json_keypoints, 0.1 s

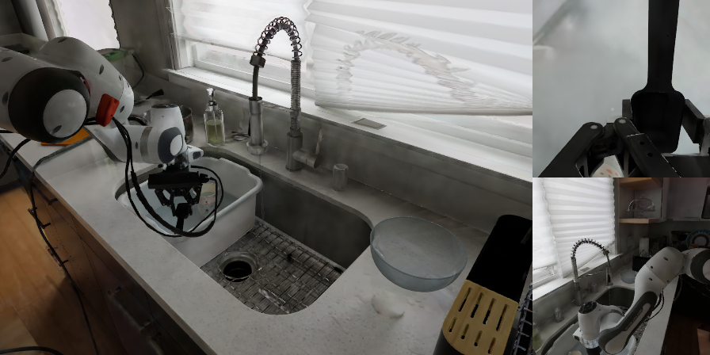R 612 221 -107, -2 -3 -100, -71 70 0, 44. Camera 138 -559 549, 63 57 -52, 66 -75 -2
{"arm": {"points": [615.1, 223.9, 12.8, 635.2, 198.4, -107.0, 589.7, 243.2, -107.2]}}

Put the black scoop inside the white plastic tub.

{"arm": {"points": [627.1, 238.4, -31.9, 635.6, 229.2, -151.9, 619.3, 246.7, -152.0]}}
